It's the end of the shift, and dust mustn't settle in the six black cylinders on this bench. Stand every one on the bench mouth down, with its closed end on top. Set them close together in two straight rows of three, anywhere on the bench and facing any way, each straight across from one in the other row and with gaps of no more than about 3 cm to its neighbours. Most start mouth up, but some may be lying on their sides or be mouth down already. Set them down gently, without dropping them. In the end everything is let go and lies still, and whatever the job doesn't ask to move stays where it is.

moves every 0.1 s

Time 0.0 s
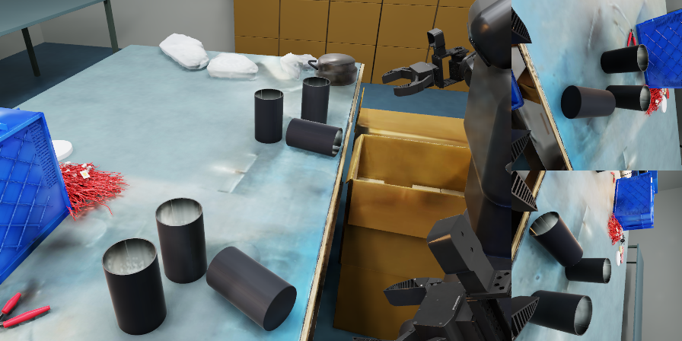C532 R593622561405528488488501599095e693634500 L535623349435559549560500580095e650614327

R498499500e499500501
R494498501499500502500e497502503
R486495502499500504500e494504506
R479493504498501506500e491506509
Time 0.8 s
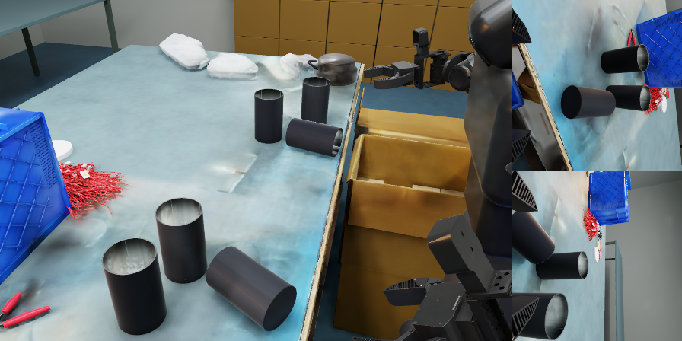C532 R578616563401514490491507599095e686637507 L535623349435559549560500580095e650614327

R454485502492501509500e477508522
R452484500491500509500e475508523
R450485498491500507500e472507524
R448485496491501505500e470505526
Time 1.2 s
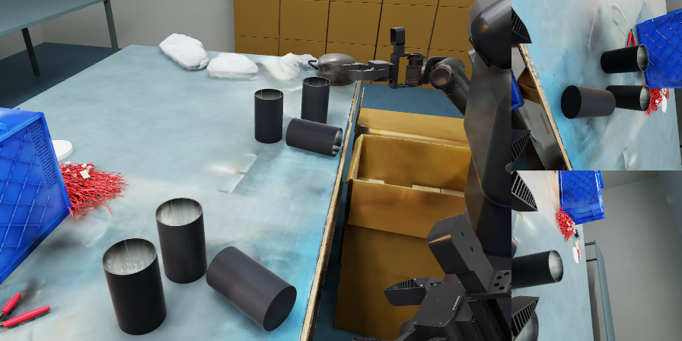C532 R557609564400500492492520598095e675641517 L535623349435559549560500580095e650614327

R446485492491500504500e469503526
R446488489491500502500e468500527
R447491487491500500500e468498527
R449494484492500497500e468495527
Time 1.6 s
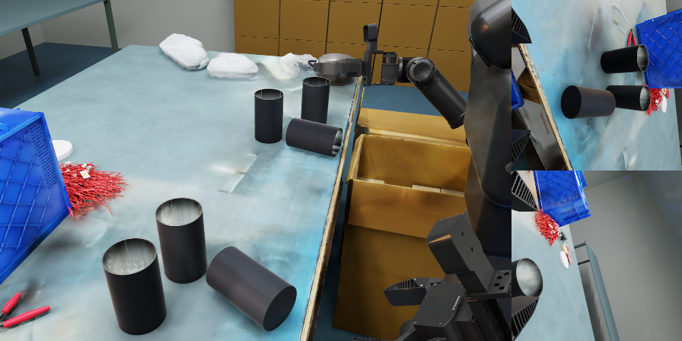C532 R535605560400498494494532594095e662640528 L535623349435559549560500580095e650614327

R451497482493500495500e467492527
R454500481494500493500e467490526
R459505481496500490500e469487526
R463508482498501489500e470485525
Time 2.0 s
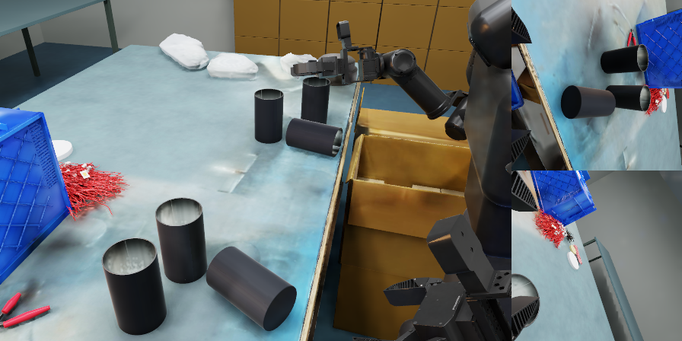C532 R518606554401509496500540592095e650636538 L535623349435559549560500580095e650614327

R468511485499502488500e472483523
R474515486501503486500e474481522
R480517491503504485500e476480521
R486518495504504485500e479479519
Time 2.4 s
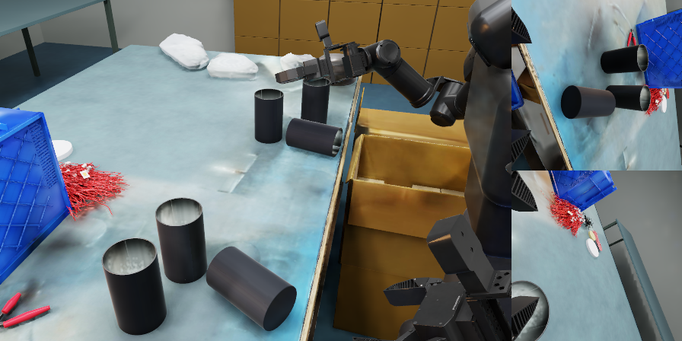C532 R508613549404529502514538592095e640629546 L535623349435559549560500580095e650614327

R491519500505505485500e481478518
R496518505507505485500e484478517
R500517508507506485500e486478515
R504515513507507486500e488479513
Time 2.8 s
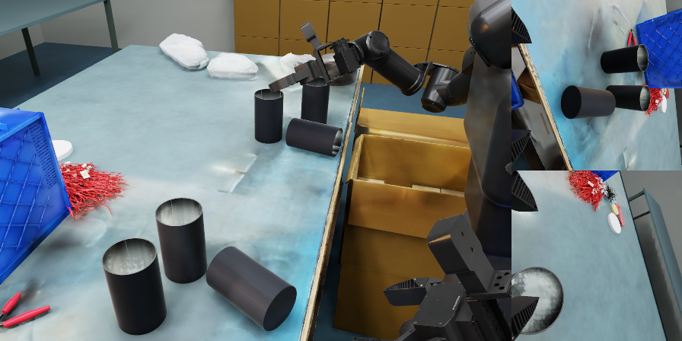C532 R507621552414549514529525592095e634620553 L535623349435559549560500580095e650614327

R507514515508506487500e490481512
R509511517508506488500e492482510
R510509517507506489500e494483509
R510507516507506491500e495485508
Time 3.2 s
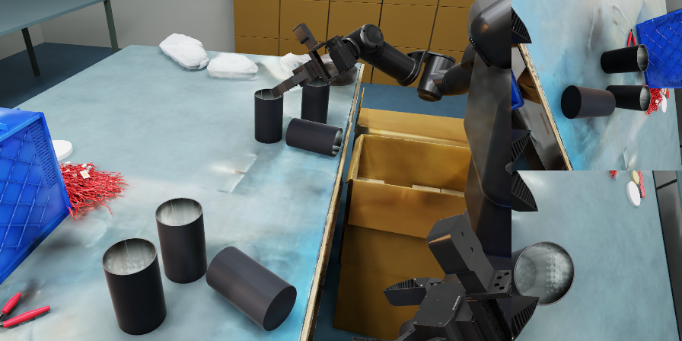C532 R511625559425560527541509591095e631614557 L535623349435559549560500580095e650614327

R509505515506505492500e497488506
R508503512504504494500e497490505
R506501511503503496500e499492504
R504501506502502497500e499495502
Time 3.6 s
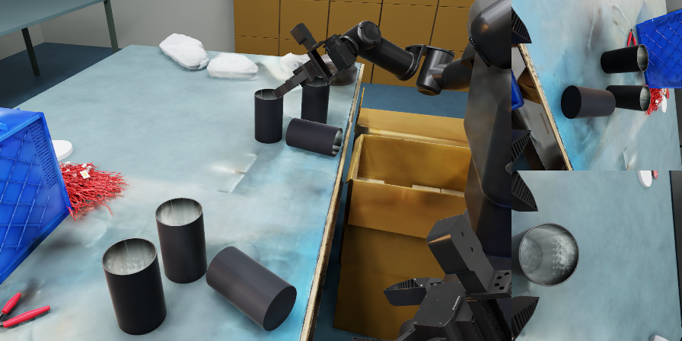C532 R514626563431564535546501589095e630610559 L535623349435559549560500580095e650614327

R502501503e499498501
hold
hold
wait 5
R497504501
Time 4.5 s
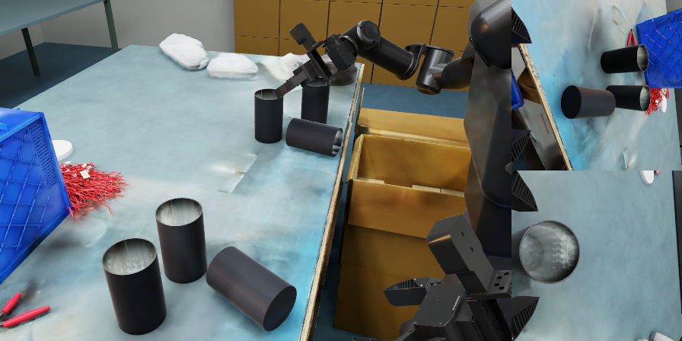C532 R514627564432564536546500589095e630610559 L535623349435559549560500580095e650614327

R493509502
R492511501
R492512499
R492512500
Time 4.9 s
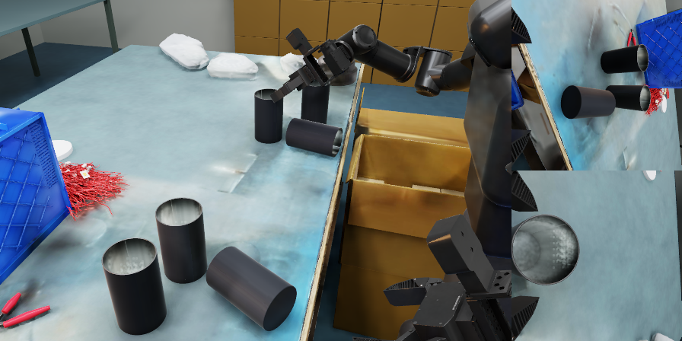C532 R512631565432564536547499589095e629611558 L535623349435559549560500580095e650614327

R491512500
R491511500
R492511500
R492511500
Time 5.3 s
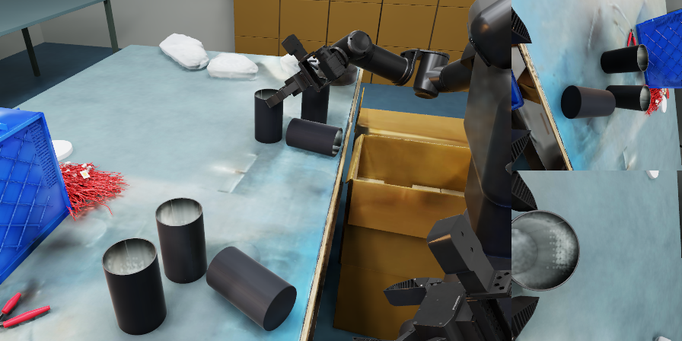C532 R509636567432564536546499589095e627612557 L535623349435559549560500580095e650614327

R491511501
R490511501
R490511501
R491510501
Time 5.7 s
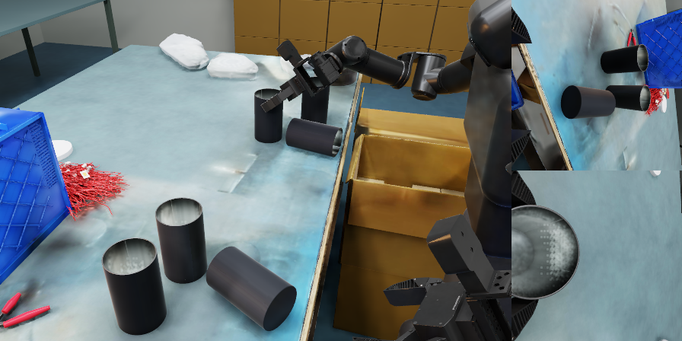C532 R506640568432564536546499589095e625613556 L535623349435559549560500580095e650614327

R490510502
R493505500
R495504499
R494503499
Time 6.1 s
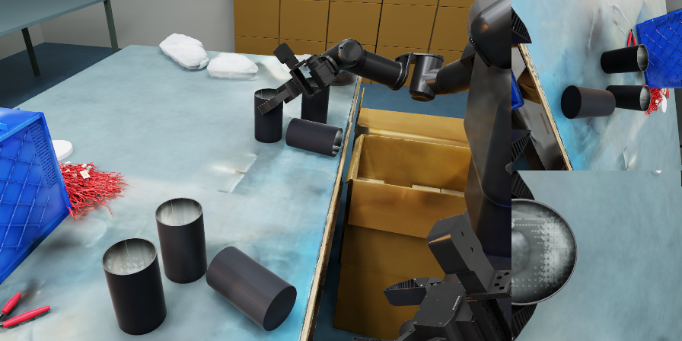C532 R503642569432564536547499589095e624614555 L535623349435559549560500580095e650614327

R495504498499499500481
R497502498499499500481
R498500498500500501484
R499500498500500501486
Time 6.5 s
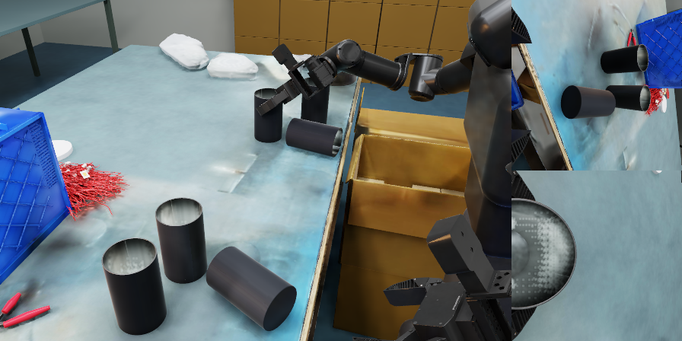C532 R503643570432564536546500589091e623614555 L535623349435559549560500580095e650614327

R499497497500500500486
R499494497499500500486
R498489497494499503490
R497486497489499506490
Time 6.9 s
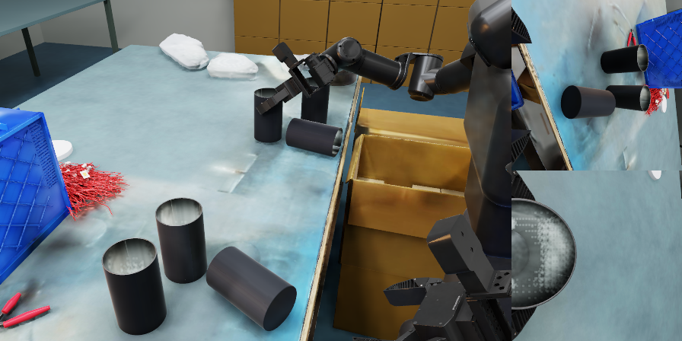C532 R502641567431565531545506589091e624613555 L535623349435559549560500580095e650614327

R498486499487501508490
R499489498487501508490
R499490495487500507490
R499489495487500507490
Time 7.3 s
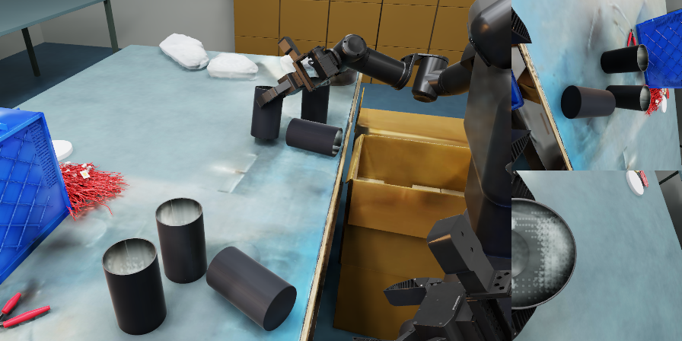C532 R502637565424563518543527586091e627614555 L535623349435559549560500580095e650614327

R498489495486501507490
R498491495486501507490
R498493497492500505490
R499497499
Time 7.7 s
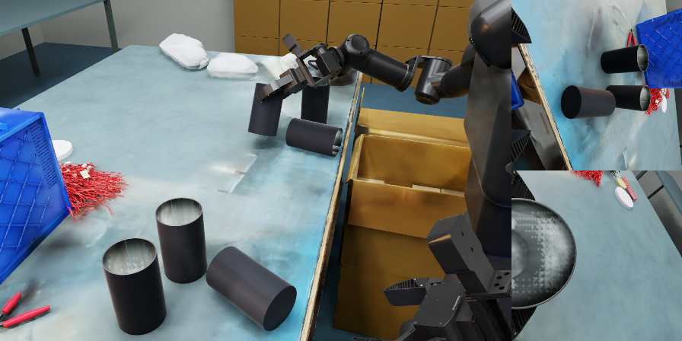C532 R501635563420560510541542581091e629616555 L535623349435559549560500580095e650614327

R499498500
R499498500
R499498500
R499497500
R499498499
hold
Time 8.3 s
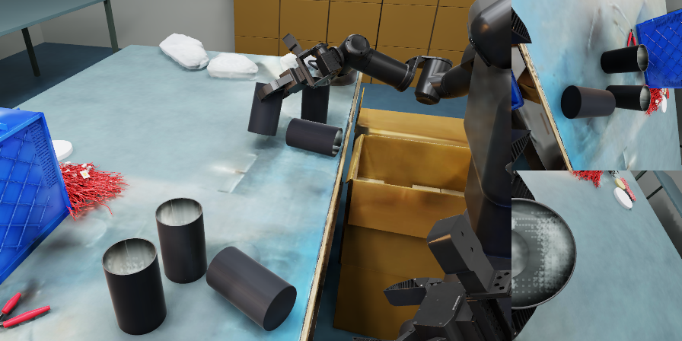C532 R501635564420559510541542581091e629616555 L535623349435559549560500580095e650614327

hold
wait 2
R496498489496499502490e499503498
R486494462486497508490e498512491
R478486429474494515490e497524482
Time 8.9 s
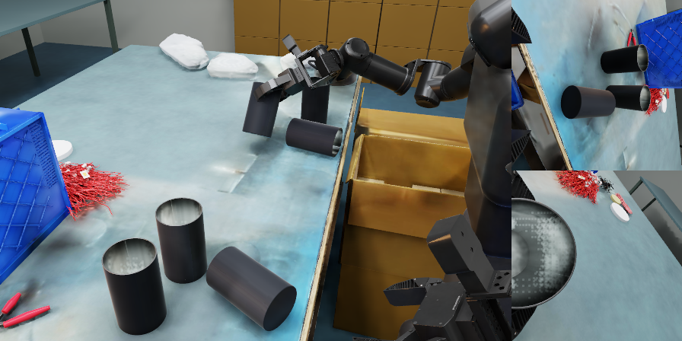C532 R497632553415552499534557575091e629620552 L535623349435559549560500580095e650614327

R477477411464493518490e497532474
R481467413458495520490e498535468
R488461429457499519490e501534465
R496464448460501515490e503530466
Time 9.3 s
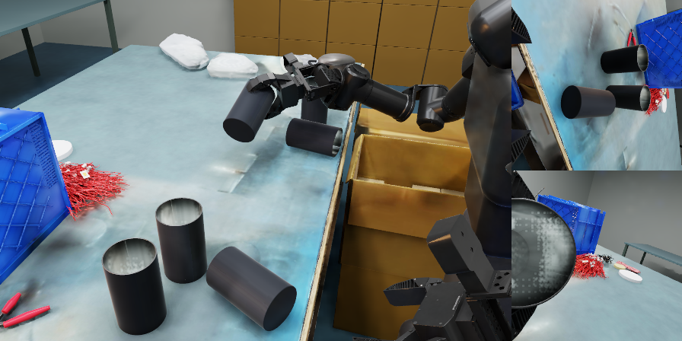C532 R490619524406522475512593535091e628632541 L535623349435559549560500580095e650614327

R500472467467501511490e503523471
R501484483480501506490e503514482
R500495495492501502490e501505493
R500498498
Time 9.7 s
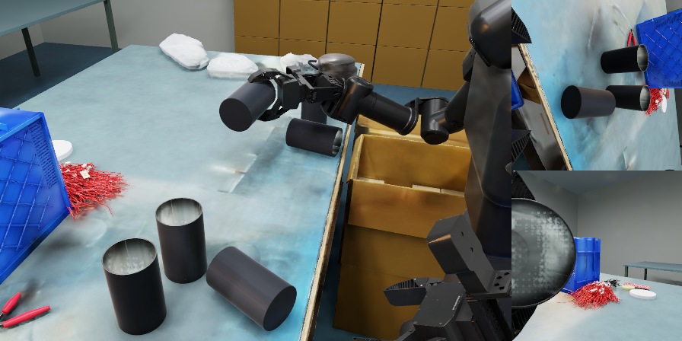C532 R490611516404503473502600504091e629638533 L535623349435559549560500580095e650614327

R500500498
R501500497
R501501497
R500501497
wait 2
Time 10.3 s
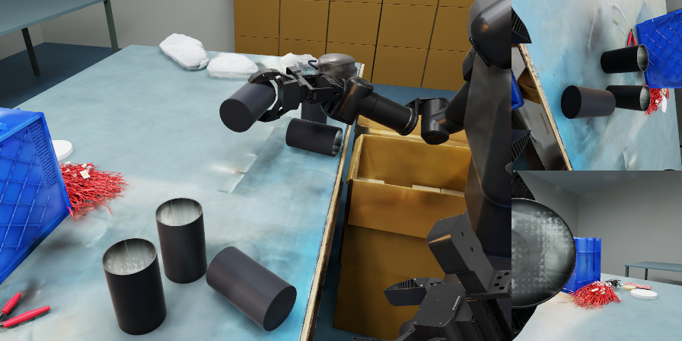C532 R490611515404503473502600504091e629638533 L535623349435558549560500580095e650615328

hold
L499500501501500500500e499501501
L495501505504500501500e498505502
L489501511508500503500e495511504
L483501517512499505500e492517507
L478500522516499506500e489522510
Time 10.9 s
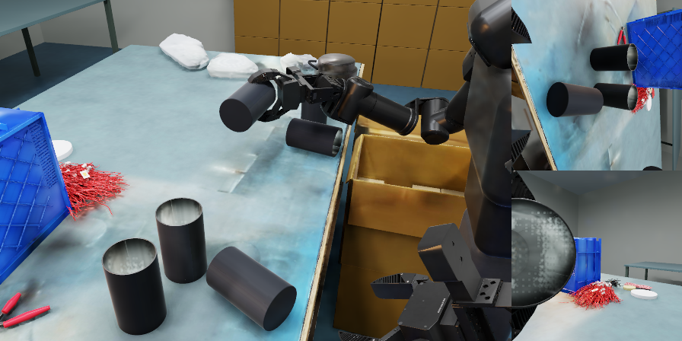C532 R490611515404503473502600504091e629638533 L531623353433551553560495580095e648618329

L474498527520499506500e485525512
L469496532523498506500e482528514
L465493536526498506500e478531518
L463490540529498505500e474532521
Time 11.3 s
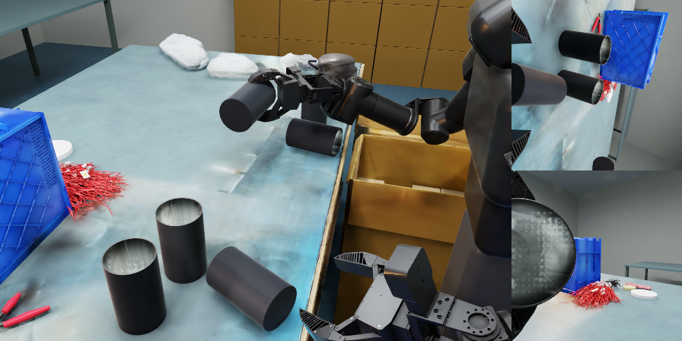C532 R490611515404503473502600504091e629638533 L517621367427522565558471576095e640630335

L460487542531497504500e471532524
L459485546532498502500e467531526
L458484551533499499500e463529528
L457483555534501496500e459526530
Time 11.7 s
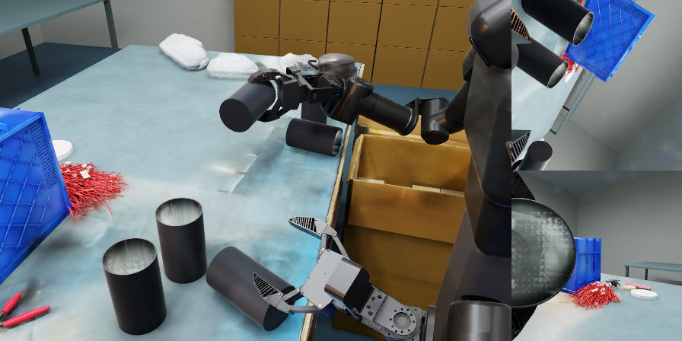C532 R490611515404503473502600504091e629638533 L500615385424491564556440558095e626642346

L459484561533503493500e457522532
L461486568530505490500e456518533
L466488576528508487500e455514534
L471489583524510484500e455509534
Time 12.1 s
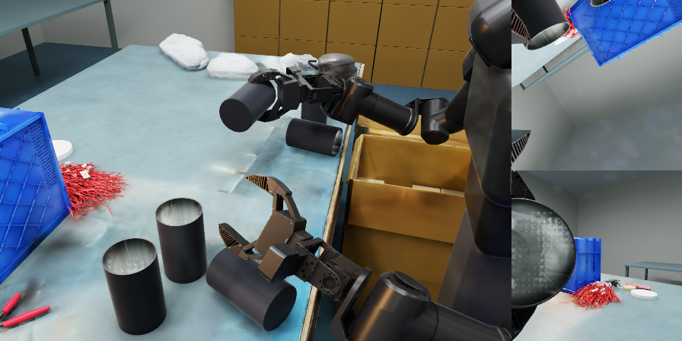C532 R490611515404503473502600504091e629638533 L484611413425478563545414523095e609649359

L478491590520512482500e456505534
L488492595516515482500e458501533
L497495597511517482500e460497532
L506496595507517483500e463495530
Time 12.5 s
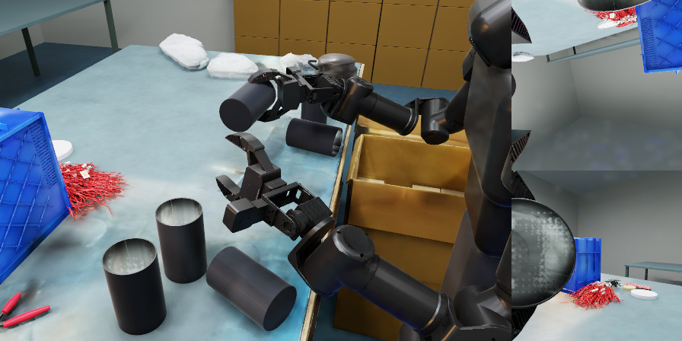C532 R490611515404503473502600504091e629638533 L480609445432482571524403499095e595649370

L514497591504516485500e467493527
L520501583501516486500e471491524
L523503573498515487500e475491522
L522503560497513490500e479491518
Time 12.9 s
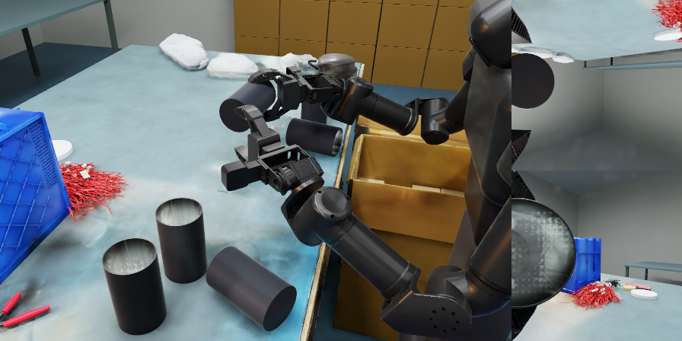C532 R490611515404503473502600504091e629638533 L487610479447494584502400494095e583646380

L521503548497511493500e483492514
L516504534497507494500e488494510
L510502520498504497500e493496506
L505500508e497498503
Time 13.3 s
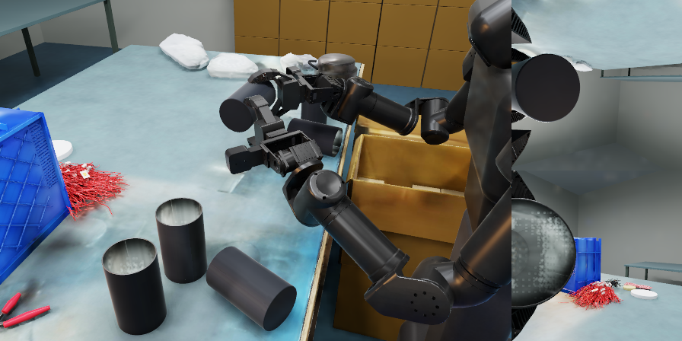C532 R490611515404503473502600504091e629638533 L493612493456502590493400498095e578644384

hold
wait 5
L498499505
L497499510
L496499513500501500500e484491496
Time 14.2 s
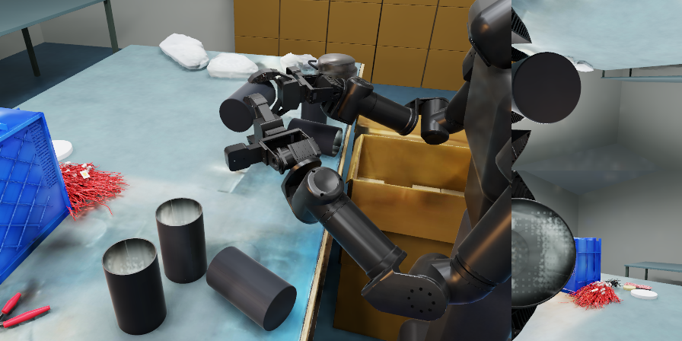C532 R490611515404503473502600504091e629638533 L493611495457502590493400499095e577643386

L495500512e481489491
L495501511
L497500512
L495500512e486490499
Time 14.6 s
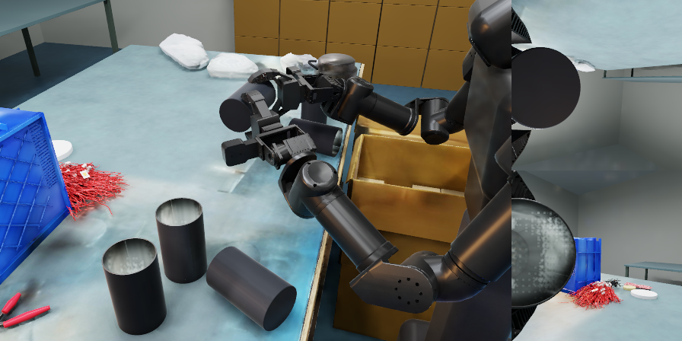C532 R490611515404503473502600504091e629638533 L492611500458502591492400499095e572640385

L494500512e483488496
L495501512
L496500512
L495500511
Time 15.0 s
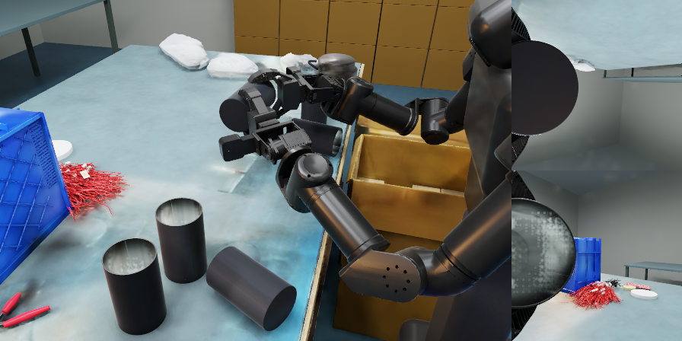C532 R490611515404503473502600504091e629638533 L490611506458502591492400499095e567636386

L494500511e486488500
L494500510e485487497
L495501507
L497501504500501500481
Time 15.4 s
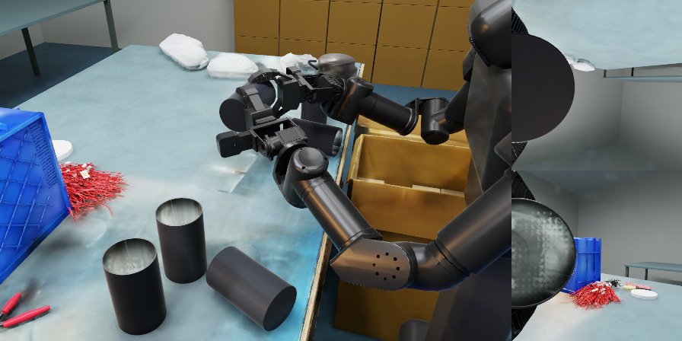C532 R490611515404503473502600504091e629638533 L488611510458502591492400499094e563632386

L498500502500500500481
L499500501500500501484e493493494
L499500500500500500486e492492492
R501499499500500500514 L500500500499500501486
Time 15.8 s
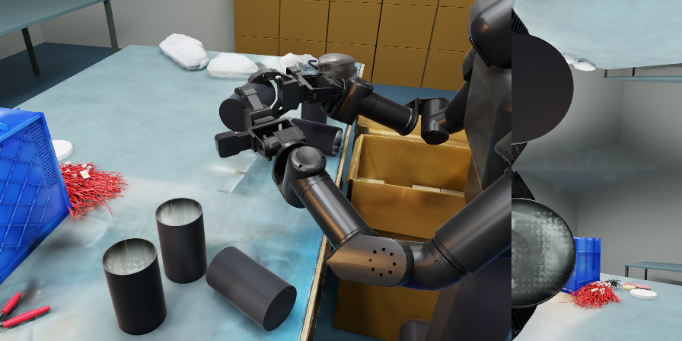C532 R490611516404503473502600504091e629638533 L488611510458502591492400498091e561631385

R501499500500500500505 L499500500500500501486
R502500500
R503500502
R506500505 Le493493493
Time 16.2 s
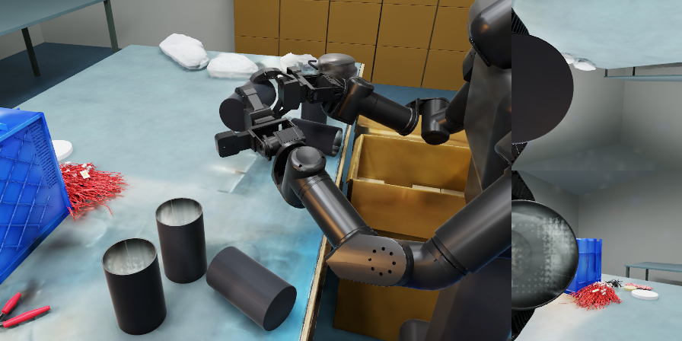C532 R491611515404503473502600503094e630638533 L488611510459501591493400498091e560630385

R509500508 Le492492492
R511500511
R512499512
R513500512
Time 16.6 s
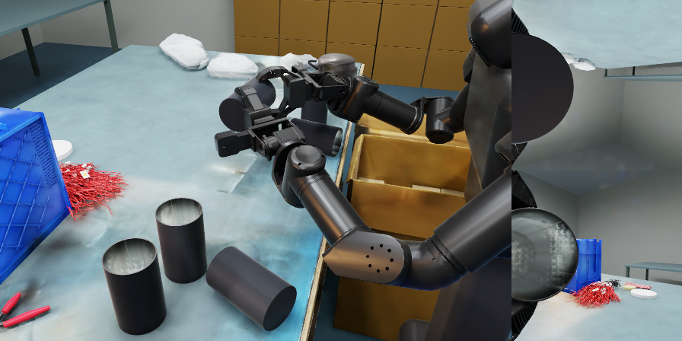C532 R495611518404503472502600503094e634638535 L488611510459501591493400498091e559629383

R513500512
R513500512
R513500512 Le494494494
R512499511507501496500 L499499498493500503490e489487492
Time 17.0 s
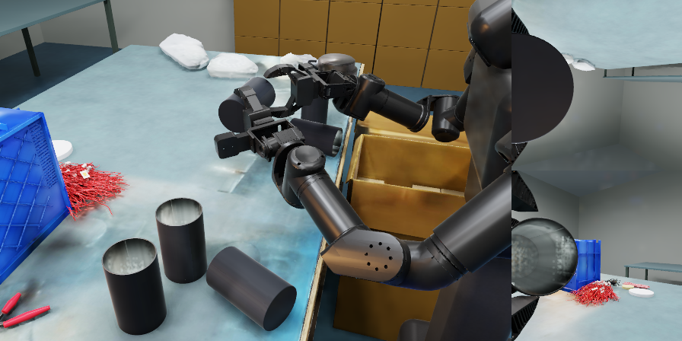C532 R500611521404505473503600505094e638637537 L487612510458503591493400501091e557627382

R511499511513502492500 L498496498487501507490
R509494510516503492500 L497491498486502509490
R508493509515503492500 L497492498487502509490
R505495506509502495500 L499493500492501506490
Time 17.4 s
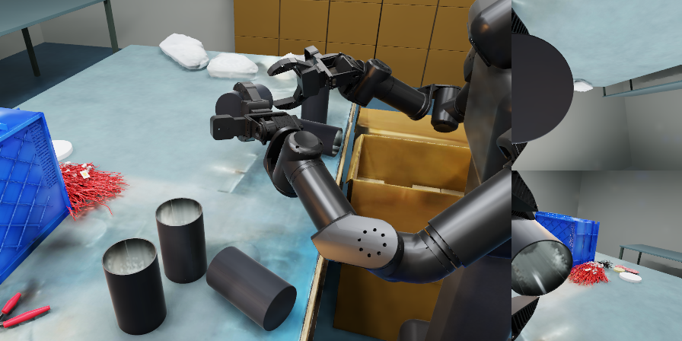C532 R504609524405520478514596523094e639632543 L486611508458516589504402519091e552620380

R505495506510502495500 L498493499492501506490
R506496508514503491500 L497494497488502507490
R507490508516503491500 L493490495486502509490
R507490508515502492500 L492489496486501510490
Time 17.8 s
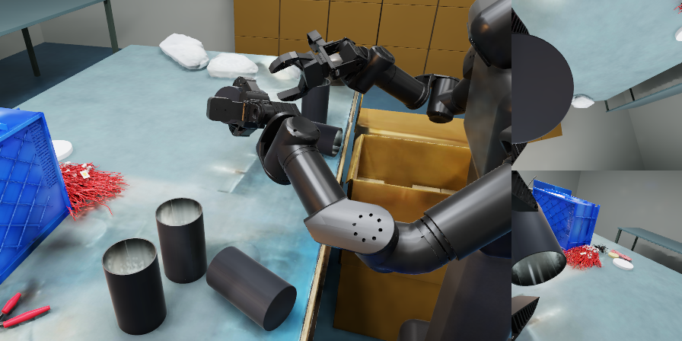C532 R506607526407534485526588539094e636627548 L484610507458528586514408537091e548613380

R506490508515502492500 L493490496486501509490
R505490508515503491500 L494490496486502509490
R505489506516503491500 L492490495486502509490
R505488507516503491500 L492490495485501509490
